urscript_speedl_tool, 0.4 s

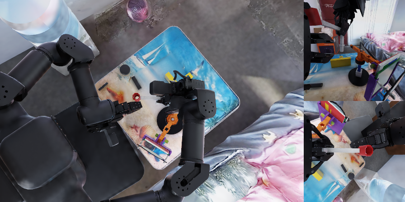R 34 1204 154, -50 86 -8, -2 8 100, 12. L -62 1239 128, 88 39 29, -35 92 -18, 29. Camera 1497, 0 99 12, 100 0 0

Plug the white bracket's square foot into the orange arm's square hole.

speedl(in_tool([0.017, -0.063, -0.006, 0.02, -0.16, -0.66]), a=5) # right
rq_move(255) # right
speedl(in_tool([0.000, 0.000, 0.000, 0.00, 0.00, 0.00]), a=5) # left
rq_move(183) # left
